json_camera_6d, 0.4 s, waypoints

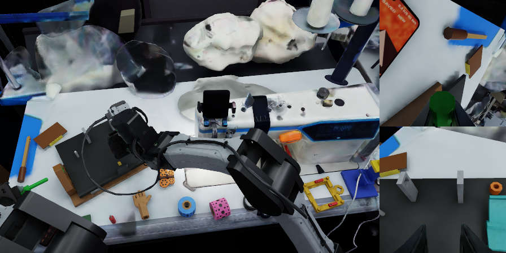R -206 21 869, -60 -17 78, 76 -44 48, 31. L -428 168 781, -13 -18 97, -39 -89 -22, 16. Camera 820, 0 -58 -81
{"right": {"position": [-0.206, 0.021, 0.869], "rotation": [-0.260, -0.883, -0.392, 0.758, -0.438, 0.483], "gripper": 0.031}, "left": {"position": [-0.428, 0.168, 0.781], "rotation": [-0.912, 0.409, -0.043, -0.391, -0.894, -0.220], "gripper": 0.016}}

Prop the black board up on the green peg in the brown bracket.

{"right": {"position": [-0.219, -0.003, 0.897], "rotation": [-0.260, -0.849, -0.459, 0.835, -0.437, 0.336], "gripper": 0.030}, "left": {"position": [-0.431, 0.166, 0.784], "rotation": [-0.907, 0.414, -0.082, -0.388, -0.894, -0.226], "gripper": 0.000}}
